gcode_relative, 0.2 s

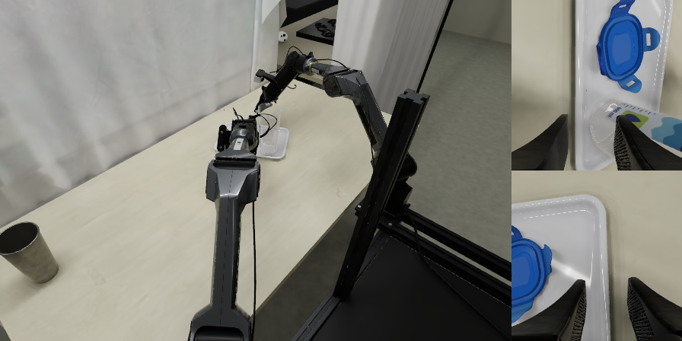R 565 -376 81, 41 43 -81, 53 -83 -17, 29. L 423 -185 78, 43 -51 -75, 41 -63 66, 29. Camera -175 397 715, 52 -53 -67, -72 -70 0

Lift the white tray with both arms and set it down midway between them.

T1 G91 G1 X-0.2 Y1.3 Z-9.1
T2 G91 G1 X3.7 Y-3.5 Z-8.3 A0.2 B-0.2 C-0.2 S30.6
